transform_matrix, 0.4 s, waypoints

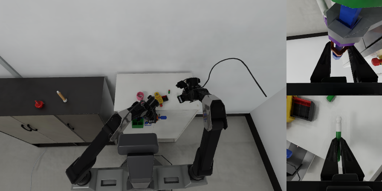R 439 -281 58, 44 23 -87, 47 -88 0, 8. L 330 -119 -17, 11 -49 -86, 99 -1 14, 28. Camera -81 -7 958, 52 -3 -86, -4 -100 1
right matrix: 0.766 0.470 0.438 0.439 0.408 -0.883 0.232 -0.281 0.496 0.001 -0.868 0.058; gripper: 0.008
left matrix: 0.077 0.991 0.114 0.330 0.869 -0.011 -0.494 -0.119 -0.488 0.137 -0.862 -0.017; gripper: 0.028

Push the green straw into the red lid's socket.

right gripper: 0.000
left matrix: 0.076 0.991 0.112 0.330 0.870 -0.011 -0.492 -0.118 -0.486 0.135 -0.863 -0.018; gripper: 0.049
